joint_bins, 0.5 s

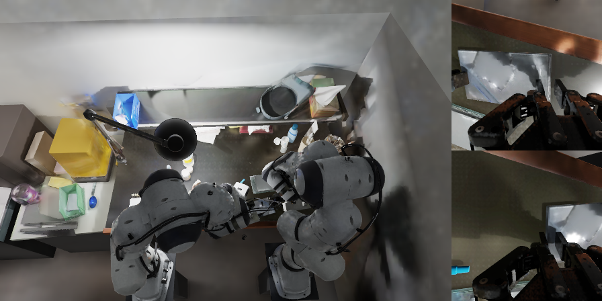R joints -54 3 58 -170 54 161 -65, 265 -269 19, -8 30 -95, -23 92 31, 18. L joints -78 21 6 -140 -88 177 -1, 229 -125 22, 7 -30 -95, -22 93 -30, 21. Camera -181 -16 1259, 53 -2 -85, -4 -100 0

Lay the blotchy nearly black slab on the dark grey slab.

131 126 134 127 138 128 128 52 127 131 129 131 141 128 114 60
